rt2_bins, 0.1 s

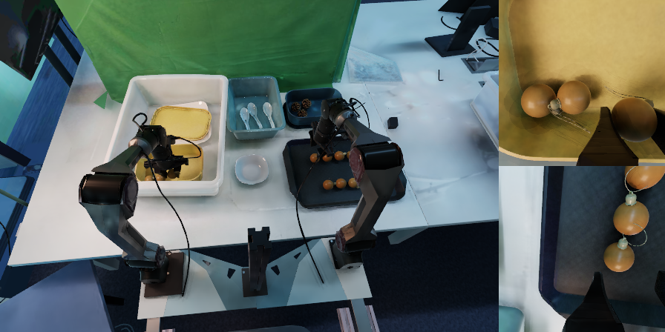R 350 -273 81, 0 0 -100, -98 -20 0, 52. L 298 262 67, -2 0 -100, 1 -100 0, 36. Camera -179 15 893, 51 -3 -86, -7 -100 -1

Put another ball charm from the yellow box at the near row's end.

0 128 128 128 128 128 128 123 132 124 143 124 116 105 190
